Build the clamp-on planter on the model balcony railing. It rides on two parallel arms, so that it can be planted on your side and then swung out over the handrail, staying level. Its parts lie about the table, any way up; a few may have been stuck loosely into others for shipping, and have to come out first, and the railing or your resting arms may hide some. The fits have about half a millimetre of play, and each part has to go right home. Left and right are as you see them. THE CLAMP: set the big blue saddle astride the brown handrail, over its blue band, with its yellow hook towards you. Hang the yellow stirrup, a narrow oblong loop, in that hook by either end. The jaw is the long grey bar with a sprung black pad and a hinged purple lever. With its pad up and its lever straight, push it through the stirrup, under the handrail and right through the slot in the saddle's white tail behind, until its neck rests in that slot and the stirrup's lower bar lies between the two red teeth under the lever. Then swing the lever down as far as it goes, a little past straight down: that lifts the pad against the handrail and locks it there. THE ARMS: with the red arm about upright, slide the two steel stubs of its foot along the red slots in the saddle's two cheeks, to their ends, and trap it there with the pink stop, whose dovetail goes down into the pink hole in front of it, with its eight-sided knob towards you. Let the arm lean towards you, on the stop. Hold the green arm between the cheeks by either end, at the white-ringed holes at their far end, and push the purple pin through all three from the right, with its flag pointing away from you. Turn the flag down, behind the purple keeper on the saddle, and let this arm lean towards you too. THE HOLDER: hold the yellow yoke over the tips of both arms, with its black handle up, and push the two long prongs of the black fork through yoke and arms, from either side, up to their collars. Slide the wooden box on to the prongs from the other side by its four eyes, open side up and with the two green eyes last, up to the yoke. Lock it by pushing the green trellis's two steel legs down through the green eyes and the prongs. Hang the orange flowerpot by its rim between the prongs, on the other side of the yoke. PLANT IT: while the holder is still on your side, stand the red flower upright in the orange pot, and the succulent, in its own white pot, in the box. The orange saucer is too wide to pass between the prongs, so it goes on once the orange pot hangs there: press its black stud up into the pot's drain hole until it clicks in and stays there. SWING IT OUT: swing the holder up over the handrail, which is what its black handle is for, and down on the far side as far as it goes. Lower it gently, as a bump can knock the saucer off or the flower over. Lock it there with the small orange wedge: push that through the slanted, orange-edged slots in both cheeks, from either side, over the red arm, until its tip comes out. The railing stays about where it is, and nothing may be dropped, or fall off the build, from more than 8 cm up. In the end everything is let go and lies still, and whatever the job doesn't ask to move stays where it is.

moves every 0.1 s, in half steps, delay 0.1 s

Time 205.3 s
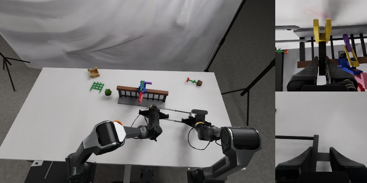C555 R582721354506570571599506485033 L524702361513552585401497517014

L507498495
L505500495
L505500495
L503500497
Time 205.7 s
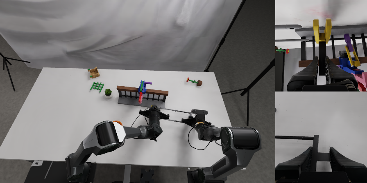C555 R582721354506570571599506485033 L525702360514552584402498517014

L502498500
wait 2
L491470504504496501490
L483442504506492499490
L478434505506490499490
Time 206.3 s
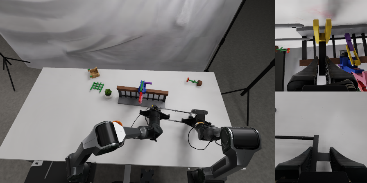C555 R582721354506570571599506485033 L525700360514551585402498517014

L475424509504490499490
L475420511502492498490
L470414514500492498490
L475434513500492498490
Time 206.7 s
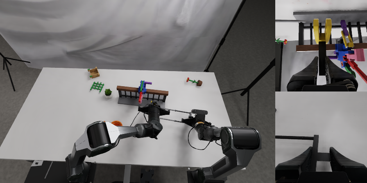C555 R582721354506570571599506485033 L522688360513549586401500514014

L472434516500496498490
L474430517500498498490
L474418517499502496490
L480434514
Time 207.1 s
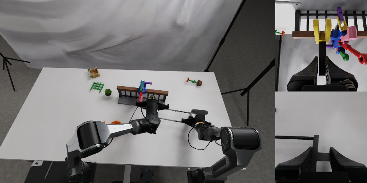C555 R582721354506570571599506485033 L519676362512548587401502513014

L479434510500506498490
L478430507502510498490
L474420506504512499490
L478438505502510498490
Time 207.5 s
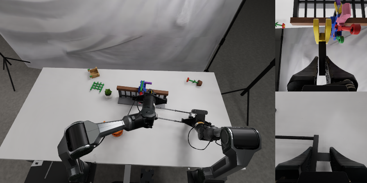C555 R582721354506570571599506485033 L516663363516547587401504517014

L467448509500506502490
L462458512497502503490
L460458513497500505490
L469466511
